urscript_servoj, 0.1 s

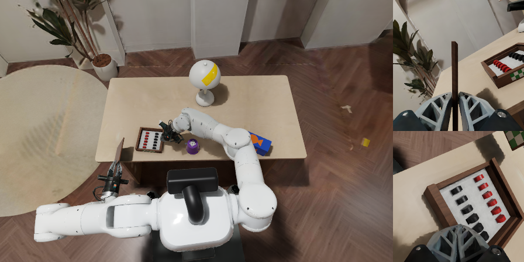R joints -20 -86 -8 -49 8 -17 45, 468 157 46, -2 58 -82, 60 66 45, 0. L joints 82 -9 -5 -98 -15 -42 66, 327 388 85, 99 -8 -7, -11 -86 -50, 6. Camera -133 0 1251, 47 -3 -88, -6 -100 0
servoj([-0.3544, -1.5089, -0.1446, -0.8567, 0.1335, -0.2995, 0.7773]) # right
rq_move(255) # right
servoj([1.4225, -0.1563, -0.0788, -1.7029, -0.2647, -0.7343, 1.1603]) # left
rq_move(238) # left

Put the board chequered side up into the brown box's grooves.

servoj([-0.3549, -1.5136, -0.1471, -0.8490, 0.1339, -0.3023, 0.7850]) # right
servoj([1.4325, -0.1193, -0.0668, -1.7674, -0.3409, -0.8636, 1.1095]) # left
rq_move(255) # left
